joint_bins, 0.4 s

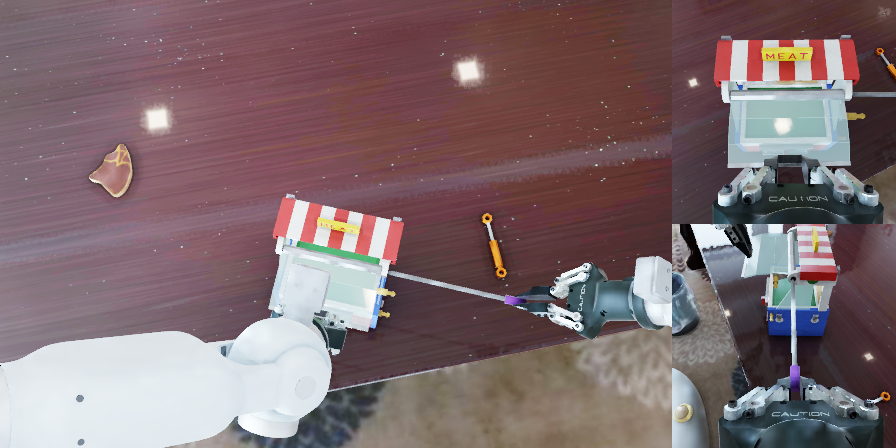R joints 71 10 -134 106 55 -1 -33, 401 -257 157, 31 60 -74, 91 -41 4, 11. L joints -50 -63 98 -118 -143 8 -48, 433 15 164, 38 -18 -91, -42 -91 0, 26. Camera 183 38 1148, 35 -7 -93, -19 -98 0

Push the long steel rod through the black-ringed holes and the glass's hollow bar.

127 130 129 128 129 129 129 0 128 127 128 129 127 127 127 0
